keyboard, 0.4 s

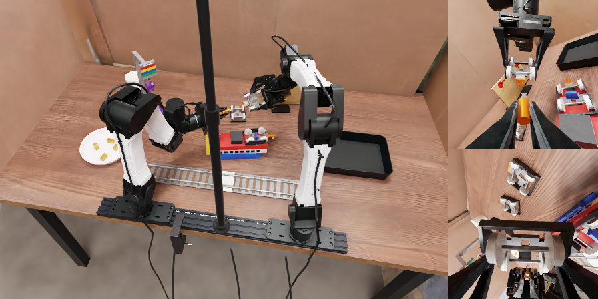R 115 727 871, -58 76 30, 36 56 -74, 64. L 2 741 819, 90 1 43, 36 51 -78, 12. Camera 919, 0 75 66, 100 0 0

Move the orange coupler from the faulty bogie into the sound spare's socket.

R> d8 f12 w15 i9 q5 l12 x41 L> x12
